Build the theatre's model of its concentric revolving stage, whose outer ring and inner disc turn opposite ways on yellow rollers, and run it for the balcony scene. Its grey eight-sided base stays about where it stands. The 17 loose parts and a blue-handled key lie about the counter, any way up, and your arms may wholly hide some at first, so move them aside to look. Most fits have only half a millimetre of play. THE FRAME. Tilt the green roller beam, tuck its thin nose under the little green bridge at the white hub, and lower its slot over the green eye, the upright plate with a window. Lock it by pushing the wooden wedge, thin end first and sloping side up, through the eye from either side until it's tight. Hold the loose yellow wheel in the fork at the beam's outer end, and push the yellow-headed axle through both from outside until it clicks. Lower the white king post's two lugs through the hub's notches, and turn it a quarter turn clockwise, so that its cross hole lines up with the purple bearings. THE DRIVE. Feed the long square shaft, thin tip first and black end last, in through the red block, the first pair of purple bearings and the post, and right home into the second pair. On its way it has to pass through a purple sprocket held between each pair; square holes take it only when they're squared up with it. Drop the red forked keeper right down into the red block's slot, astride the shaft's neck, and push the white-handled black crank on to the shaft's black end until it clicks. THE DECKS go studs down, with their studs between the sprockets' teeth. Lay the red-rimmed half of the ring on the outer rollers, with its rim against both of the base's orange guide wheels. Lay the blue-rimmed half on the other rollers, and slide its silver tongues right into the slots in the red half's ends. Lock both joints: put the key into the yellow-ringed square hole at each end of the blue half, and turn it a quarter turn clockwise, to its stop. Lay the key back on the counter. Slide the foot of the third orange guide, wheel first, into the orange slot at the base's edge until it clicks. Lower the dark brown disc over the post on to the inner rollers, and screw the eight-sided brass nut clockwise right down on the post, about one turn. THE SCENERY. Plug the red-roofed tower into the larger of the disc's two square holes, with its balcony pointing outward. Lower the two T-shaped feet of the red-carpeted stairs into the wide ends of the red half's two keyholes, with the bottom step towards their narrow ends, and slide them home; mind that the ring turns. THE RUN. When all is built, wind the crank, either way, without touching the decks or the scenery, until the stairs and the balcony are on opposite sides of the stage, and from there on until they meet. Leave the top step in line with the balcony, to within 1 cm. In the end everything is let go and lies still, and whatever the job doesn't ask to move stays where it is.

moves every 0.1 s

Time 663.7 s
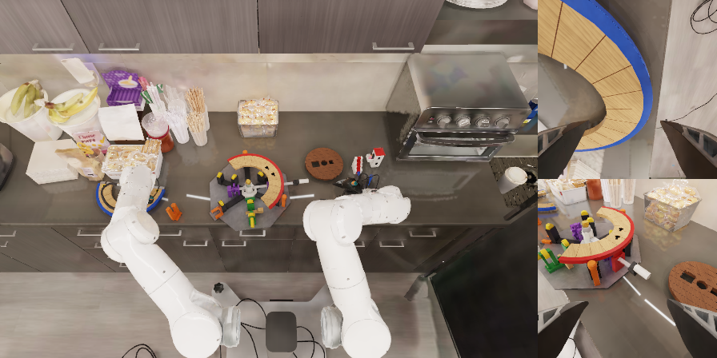C559 R554767393439561551563499577077e539681327 L358796394450586507489501401074e414698325

R506501500499497500500
R503501500
hold
hold
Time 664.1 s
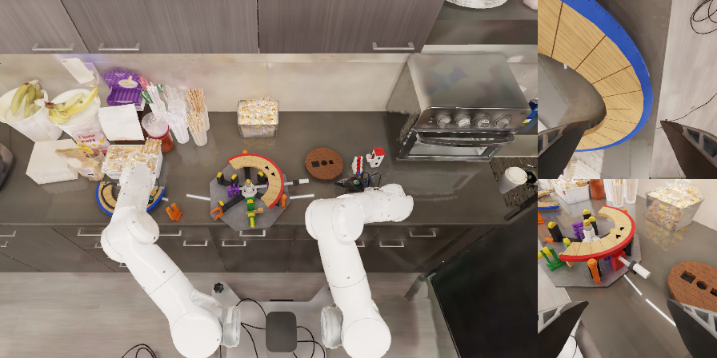C559 R555767393438561550562499578077e540682328 L358796394450586507489501401074e414699325

hold
hold
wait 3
L495510499500501499500
L491518499
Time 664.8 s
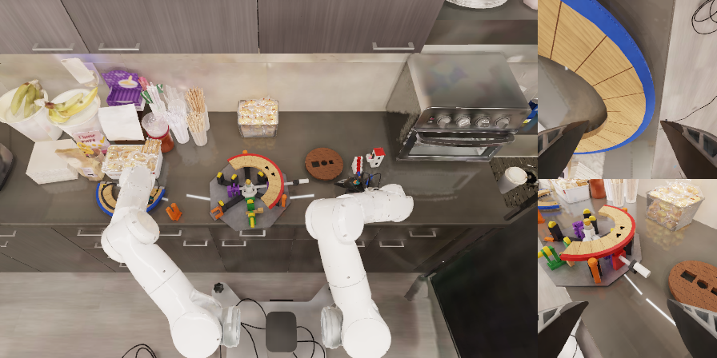C559 R555767393438561549562500578077e540682328 L357798395450587507488501401074e414700326

L490518497499500499500
L492513500
L492511501
L493510500
